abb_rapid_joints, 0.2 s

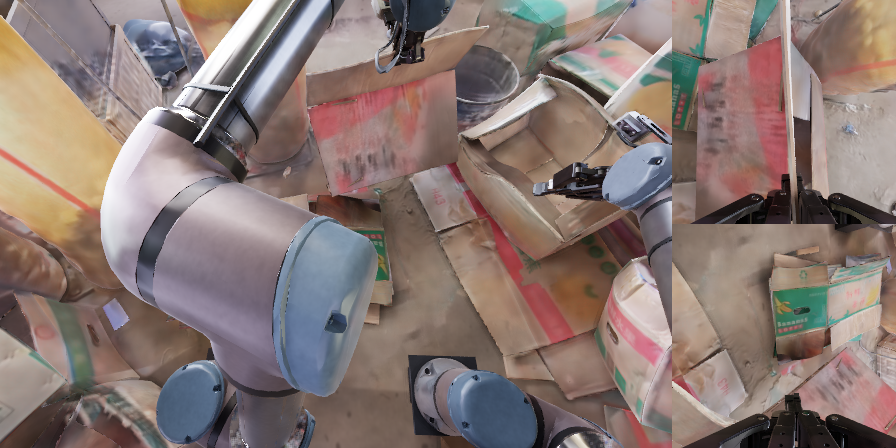R joints -113 -76 -116 -71 127 -14, 381 -384 485, 32 52 -79, 2 83 56, 0. L joints -113 -118 -55 -82 104 51, 667 -108 553, 32 12 -94, 89 30 34, 5. Camera 82 0 945, 42 3 -91, 3 -100 -1
T_ROB_R: MoveAbsJ [-113.3,-75.9,-116.4,-71.4,127.2,-13.6], vmax, fine, tool0;
T_ROB_R: g_MoveTo 0.2;
T_ROB_L: MoveAbsJ [-113.1,-118.1,-55.3,-81.7,104.0,50.7], vmax, fine, tool0;
T_ROB_L: g_MoveTo 4.8;

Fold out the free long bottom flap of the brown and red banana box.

T_ROB_R: g_MoveTo 0.0;
T_ROB_L: MoveAbsJ [-113.2,-116.0,-55.9,-83.9,103.0,52.4], vmax, fine, tool0;
T_ROB_L: g_MoveTo 0.0;
